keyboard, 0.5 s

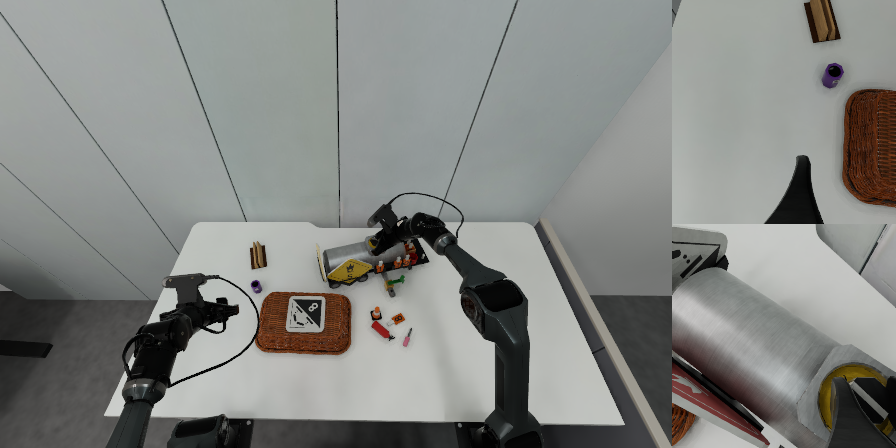R 113 782 578, -49 78 40, 64 1 77, 23. L -316 699 320, -6 79 61, 99 0 11, 60. Camera 955, -1 77 63, 100 2 0

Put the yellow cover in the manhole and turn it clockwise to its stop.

R> f1 e23 l1 x23
